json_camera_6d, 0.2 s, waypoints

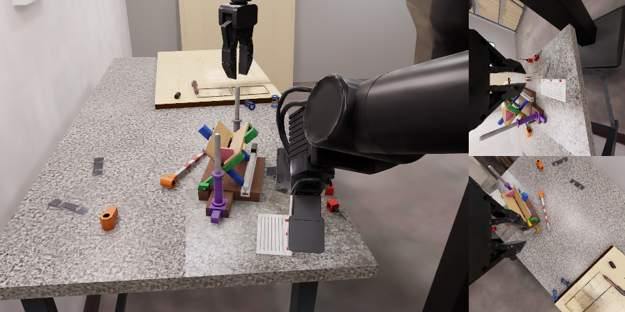R 8 -208 952, 0 88 48, 63 -37 68, 39. L 113 57 717, 7 28 96, -100 -4 8, 25. Camera 499, 0 -88 -48
{"right": {"position": [0.008, -0.208, 0.952], "rotation": [-0.775, -0.304, 0.554, 0.631, -0.369, 0.682], "gripper": 0.039}, "left": {"position": [0.113, 0.057, 0.717], "rotation": [-0.061, 0.960, -0.272, -0.996, -0.041, 0.079], "gripper": 0.025}}

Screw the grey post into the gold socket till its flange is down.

{"right": {"position": [0.010, -0.205, 0.952], "rotation": [-0.780, -0.304, 0.547, 0.625, -0.378, 0.683], "gripper": 0.040}, "left": {"position": [0.113, 0.058, 0.717], "rotation": [-0.061, 0.960, -0.273, -0.996, -0.041, 0.079], "gripper": 0.026}}
